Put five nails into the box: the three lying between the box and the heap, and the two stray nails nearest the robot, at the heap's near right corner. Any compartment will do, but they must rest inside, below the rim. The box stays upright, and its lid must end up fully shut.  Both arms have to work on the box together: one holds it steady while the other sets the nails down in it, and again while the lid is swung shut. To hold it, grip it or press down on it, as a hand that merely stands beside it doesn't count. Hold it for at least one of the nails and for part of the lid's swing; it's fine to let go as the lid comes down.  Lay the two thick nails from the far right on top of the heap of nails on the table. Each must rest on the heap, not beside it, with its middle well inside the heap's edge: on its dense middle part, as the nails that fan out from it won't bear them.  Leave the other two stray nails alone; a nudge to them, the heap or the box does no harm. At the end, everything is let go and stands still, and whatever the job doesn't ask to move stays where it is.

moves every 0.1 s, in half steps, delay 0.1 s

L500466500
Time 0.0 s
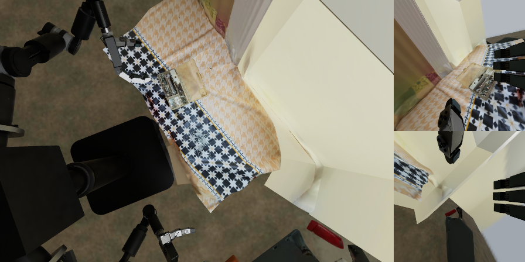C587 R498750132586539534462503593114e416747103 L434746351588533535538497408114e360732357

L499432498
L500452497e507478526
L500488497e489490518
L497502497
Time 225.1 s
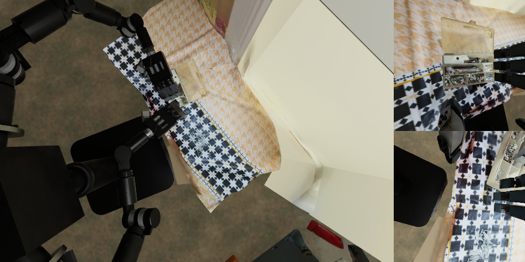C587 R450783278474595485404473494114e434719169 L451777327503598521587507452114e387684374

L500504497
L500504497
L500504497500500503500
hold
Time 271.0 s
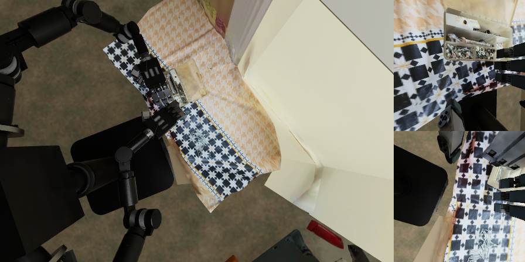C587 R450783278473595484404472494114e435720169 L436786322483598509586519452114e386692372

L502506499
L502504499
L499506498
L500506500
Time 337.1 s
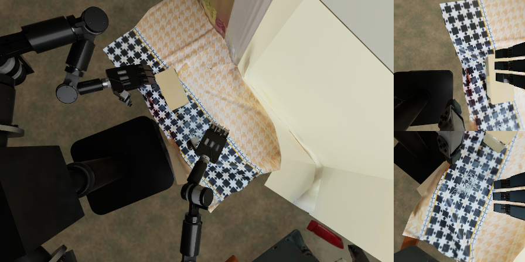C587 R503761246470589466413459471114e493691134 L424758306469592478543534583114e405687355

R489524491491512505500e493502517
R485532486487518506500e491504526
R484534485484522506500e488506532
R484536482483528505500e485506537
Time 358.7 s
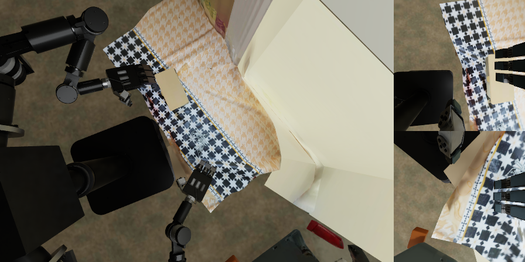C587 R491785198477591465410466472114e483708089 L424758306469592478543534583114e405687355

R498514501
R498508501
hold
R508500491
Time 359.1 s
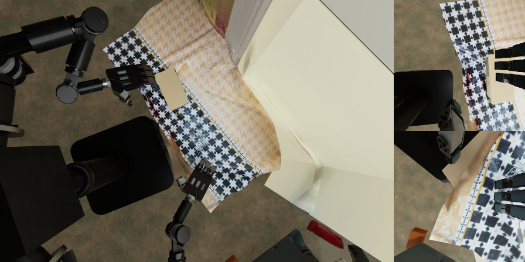C587 R491787199478591466410467472114e483709089 L424758306469592478543534583114e405687355

R518502481
R521502479
R521500479
R517500483
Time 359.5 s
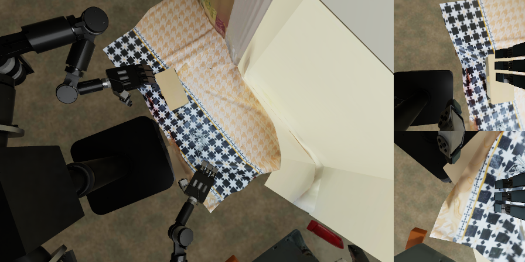C587 R494787196477591466410466471114e483707087 L424758306469592478543534583114e405687355

R517500485499502498500
R520500483
R521502479
R521502479
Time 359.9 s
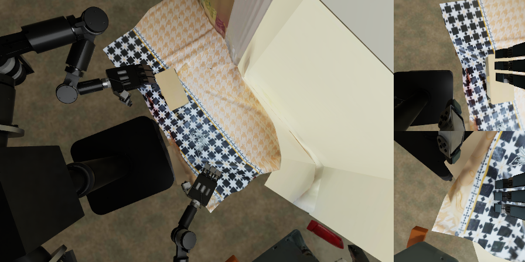C587 R497787192477591466410467472114e483705084 L424758306469592478543534583114e405687355

R515500484500502500500
R517500483
R520502480
R521500479
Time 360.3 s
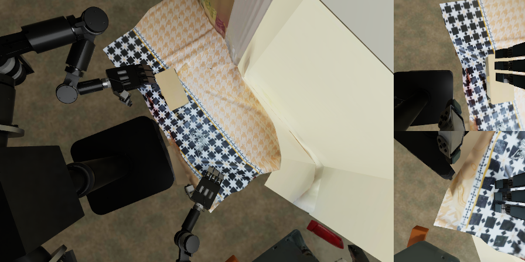C587 R501787189476591466410467473114e483703082 L424758306469592478543534583114e405687355

R520500480
R517500485
R517500485500502500500
R520502480
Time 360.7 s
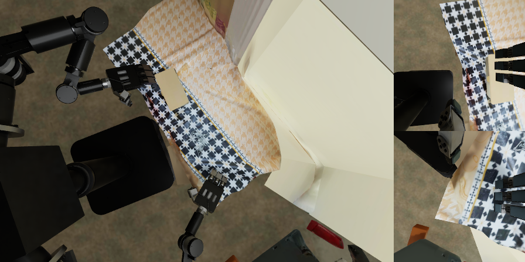C587 R505787185476591466410467473114e483700079 L424758306469592478543534583114e405687355

R521502479
R520500480
R517500483
R510494494
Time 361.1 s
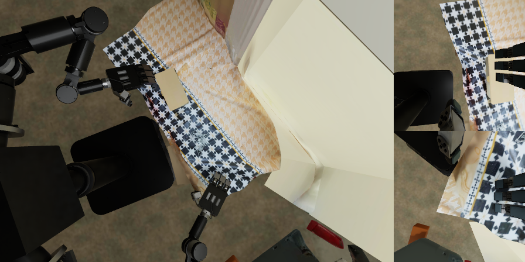C587 R509787181476591466409467474114e483698077 L424758306469592478543534583114e405687355

R510488502
R508476503
R507468502
R505450503500502500483
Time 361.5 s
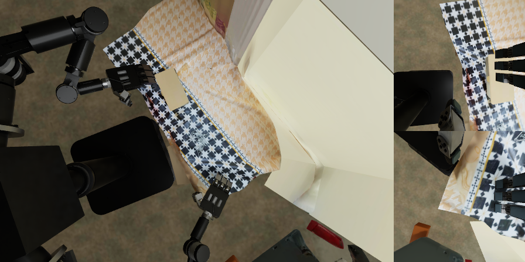C587 R510784180475591466410466474114e484695076 L424758306469592478543534583114e405687355

R501434502500502500483
R501428502501502502486
R503430500500500500483
R501460502
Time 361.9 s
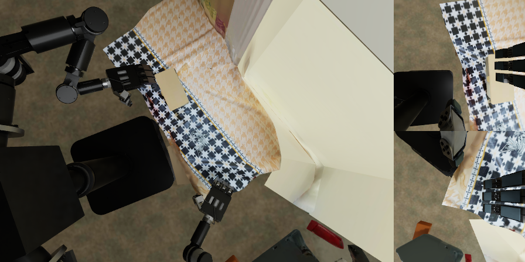C587 R511769180476591465409466474081e486688074 L424758306469592478543534583114e405687355

R500488503
hold
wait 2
R498504501e500502500
R497512505501496502500e500506503
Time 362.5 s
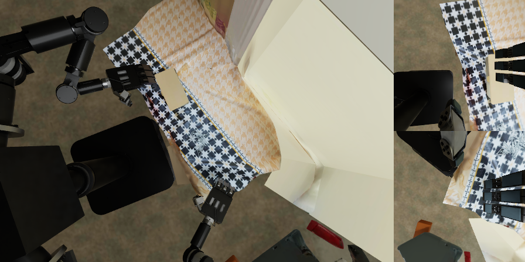C587 R511767181476591466409467474081e486686073 L424758306469592478543534583114e405687355

R494522511503490503500e500510506
R490530516505486503500e499516508
R490534522510484502500e499522511
R493538525513484502500e499526514
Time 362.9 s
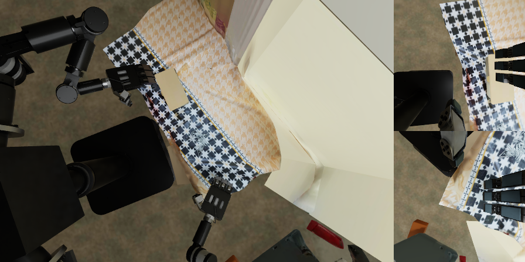C587 R510773183478592467413467465081e486689075 L424758306469592478543534583114e405687355

R497538524513484499500e498530515
R501536523516488497500e495532515
R509532522520492496500e491536514
R513530518522494494500e491532514
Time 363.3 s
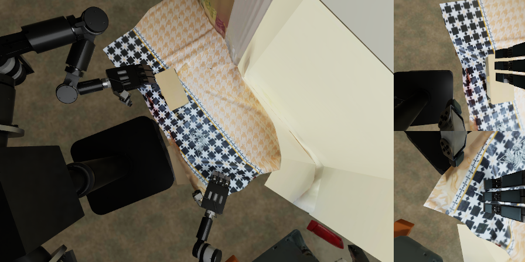C587 R512781188484596476416474453081e485696078 L424758306469592478543534583114e405687355

R521526511519496488500e491532514
R527520506516500488500e491530511
R525516502515504490500e489526509
R523512496514504488500e490522506
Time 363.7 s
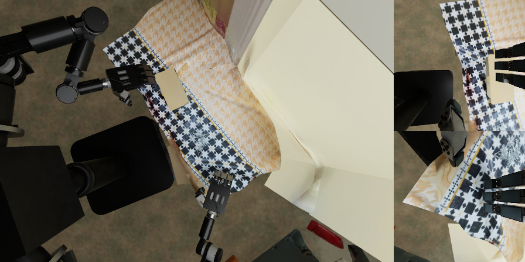C587 R517785190493599487415487450081e484701080 L424758306469592478543534583114e405687355

R517510495512504492500e493516504
R510506496506502495500e495510504
Re497504500
hold
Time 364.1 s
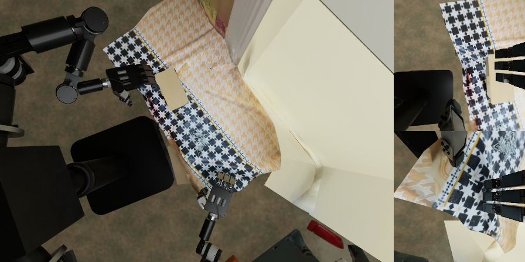C587 R520787189498600494413495451081e482704081 L424758306469592478543534583114e405687355

hold
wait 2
R495506494500498500500
R488514486500496503500
R485516483498494501500
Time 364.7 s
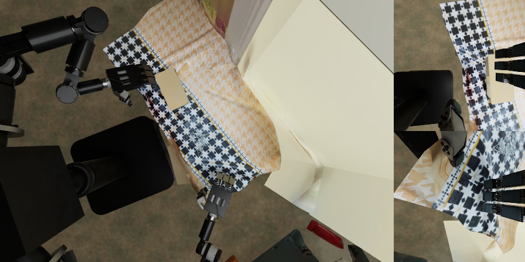C587 R519788188497600494414495450081e482704081 L424758306469592478543534583114e405687355

R485516483500494500500
R491510489
R496508495
R499512498
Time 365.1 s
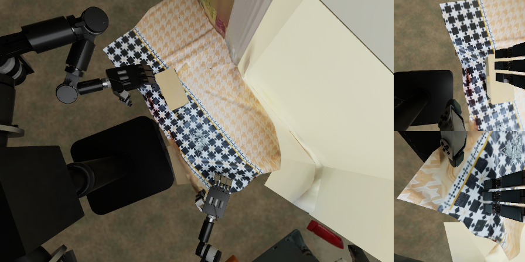C587 R517790185497600494415495448081e482705081 L424758306469592478543534583114e405687355

R497514500
R497512500
R499510498
R498510501
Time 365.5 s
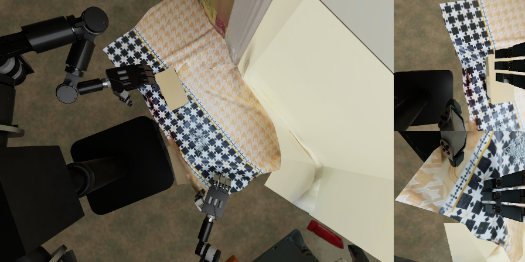C587 R517793185497600494415494447081e481706082 L424758306469592478543534583114e405687355

R500506500
hold
R491502492
R481502485
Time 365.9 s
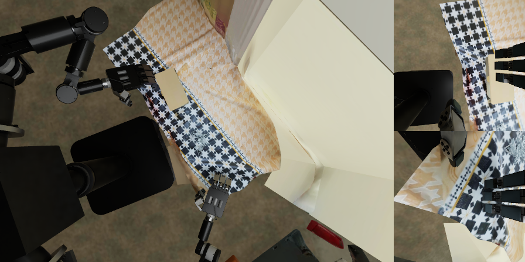C587 R516794185498600495415495447081e481707082 L424758306469592478543534583114e405687355

R480502480
R480500480
R488500489
R493502492
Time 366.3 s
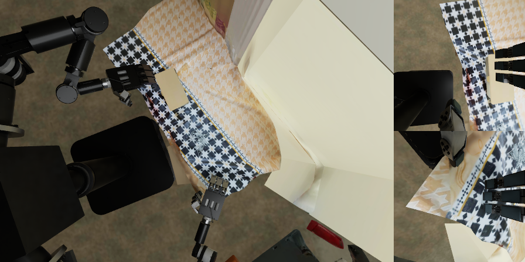C587 R512794182497600494415495447081e480706079 L424758306469592478543534583114e405687355

R492500491
R492500494
R495502494
R502494499
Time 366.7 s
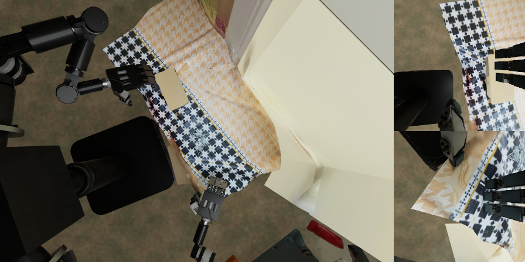C587 R511794181497600495415495447081e479705078 L424758306469592478543534583114e405687355

R507488502
R507478502
R507468502
R511466512499500498490
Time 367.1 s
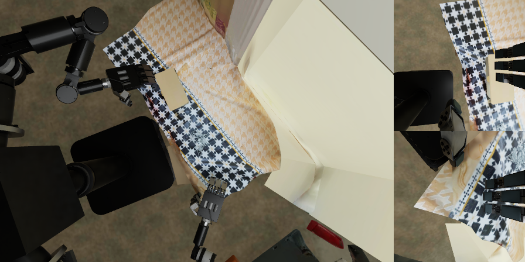C587 R511791181497600494415494447081e480704077 L424758306469592478543534583114e405687355

R513468523499500498490
R506482516
R503496503
R500500500
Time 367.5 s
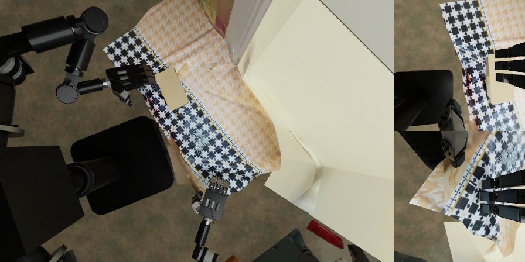C587 R513785184498600494415495447070e481702076 L424758306469592478543534583114e405687355

hold
R507508508507498499496
R513514515514498495500
R510516518516498494500
R505510512509498498500
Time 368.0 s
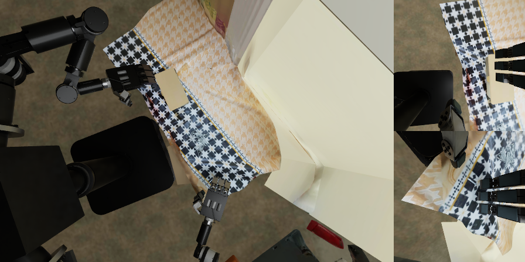C587 R515788186500600502416501446065e480705080 L424758306469592478543534583114e405687355

R505510509509498498495
R508512512512498495495
R508514512510498496500
R506510513510498496500
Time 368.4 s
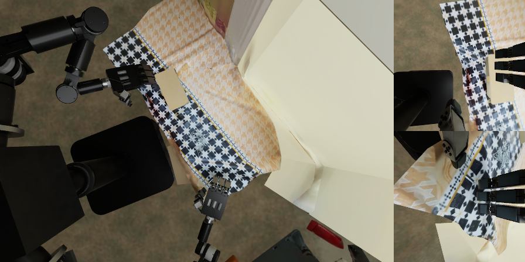C587 R517790187502600508416506446060e479710084 L424758306469592478543534583114e405687355

R505508512507498496500
R502508509507498499496
R505508509509498498500
R505506509507498496500
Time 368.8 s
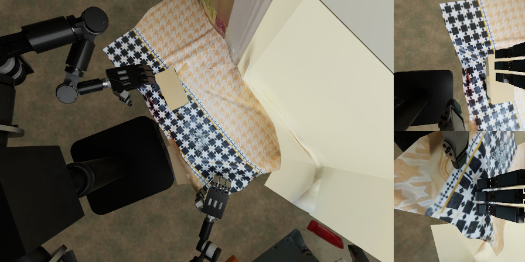C587 R519792189504599514417511445055e478715090 L424758306469592478543534583114e405687355

R502506509506498498500
R504506507504498499500
R504506507504498499500
R502504506506500498500
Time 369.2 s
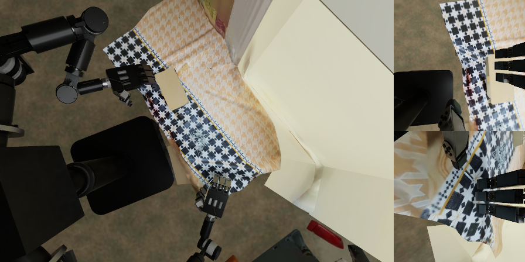C587 R519794191505598518418515444055e477719096 L424758306469592478543534583114e405687355

R502504506
R502504506504500499500
R501502504
R500502503
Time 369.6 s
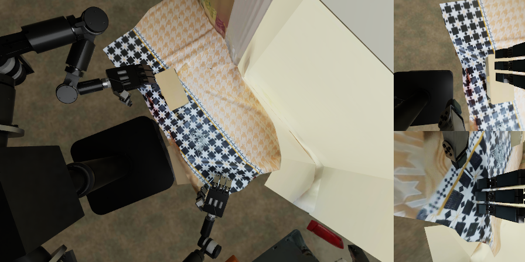C587 R520795191507598521418517445055e476721100 L424758306469592478543534583114e405687355

R500504500
R498504501
R498504501
R500504500
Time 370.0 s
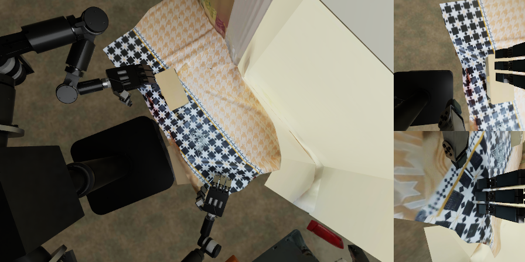C587 R520796191507598521418517445055e475722101 L424758306469592478543534583114e405687355

R498504501
R498504501
R498504501
R500504500
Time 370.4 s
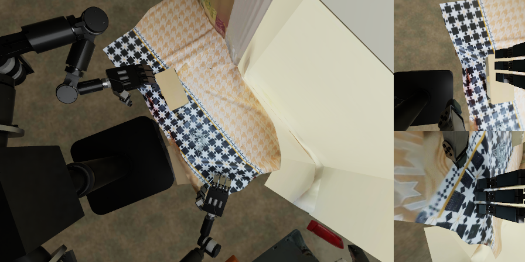C587 R520797192506598521418517445055e475722102 L424758306469592478543534583114e405687355

R500506500
R498506501
hold
hold
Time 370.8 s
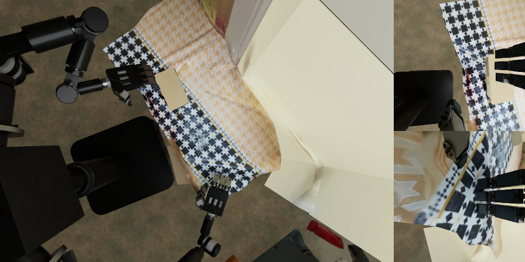C587 R520797192506597522418518445055e475723105 L424758306469592478543534583114e405687355

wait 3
R501500502500494500500
R501500504500488500500
R501500507500486500500
R499498508500492500500
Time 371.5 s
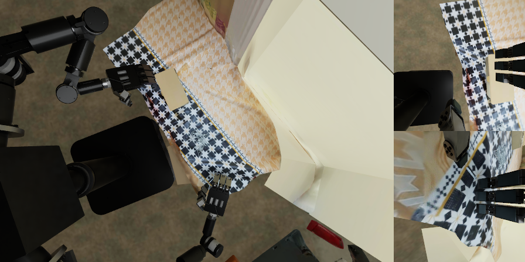C587 R521797192505598521422517440054e475723112 L424758306469592478543534583114e405687355

R498500504502496499490
R498502501503498500490
hold
hold
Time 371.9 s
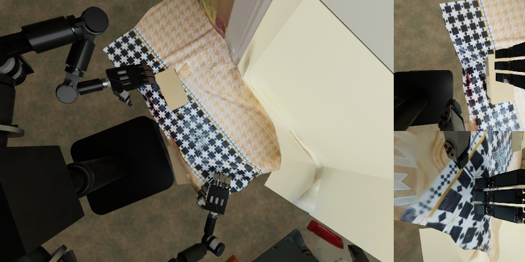C587 R520797194505597522422518440044e475724115 L424758306469592478543534583114e405687355

R499504496
R499504496
R500502497e504494502
Re504494502
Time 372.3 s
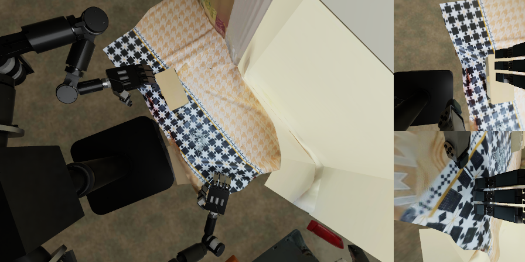C587 R520797193505597522423518439044e475725115 L424758306469592478543534584114e405687355

R502502499e500498494
hold
Re504494499
Re506492500
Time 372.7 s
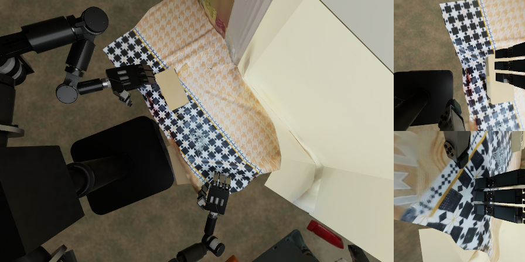C587 R520797193505597522423518439044e474725115 L424758306469592478543534584114e405687355

Re505492496
Re506492495
Re506492495
Re506490495
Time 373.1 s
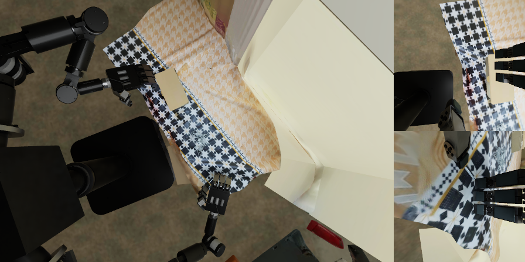C587 R521797193505597522423518439044e474725115 L424758306469592478543534584114e405687355

Re506490495
Re506490495
R500500500500500500490
R500500500500500500490
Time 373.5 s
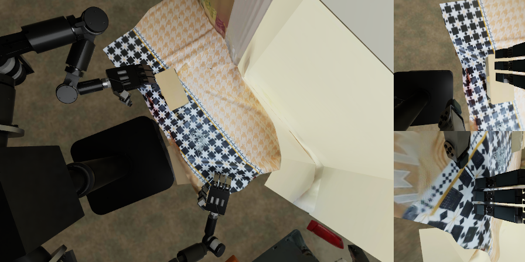C587 R521797193505597522423518439039e474725116 L424758306469592478543534584114e405687355

Re508492512
Re508492512
hold
hold
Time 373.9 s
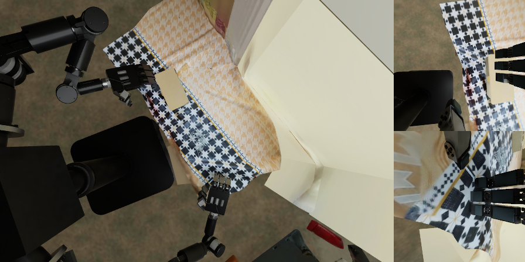C587 R520798192505597522423518439034e475724117 L424758306469592478543534584114e405687355

R500494500
R500486500
R515468517
R531454532
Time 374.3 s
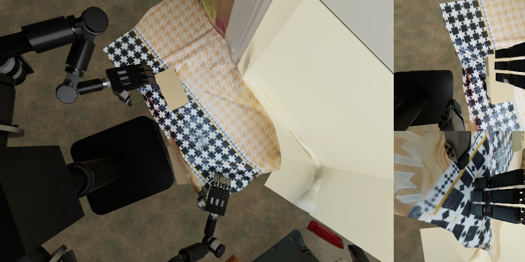C587 R521795193504598521423516439034e478720122 L424758306469592478543534584114e405687355

R521468524
R505488509
R497498500
R496498501
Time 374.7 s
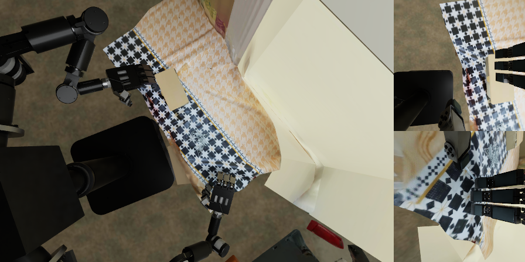C587 R525791196505597522423518439034e482716125 L424758306469592478543534584114e405687355

R497498503
R497498503
hold
hold
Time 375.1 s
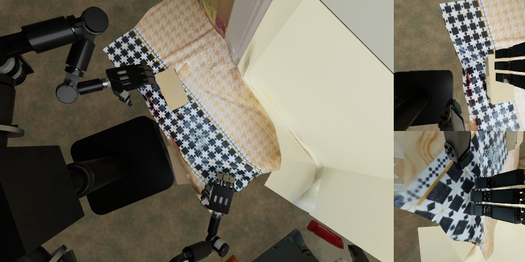C587 R524791196505597522423518439034e482716126 L424758306469592478543534584114e405687355

hold
hold
R496500511498500501500
R493498522497502500500
R490498528
